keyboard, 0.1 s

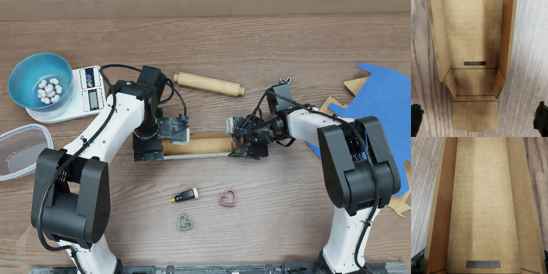R 62 886 315, -74 67 -6, -7 1 100, 57. L -145 835 301, -1 100 -2, 6 -2 -100, 81. Camera 900, -1 93 36, 100 1 0

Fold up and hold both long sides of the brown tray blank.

R> x1 L> x1
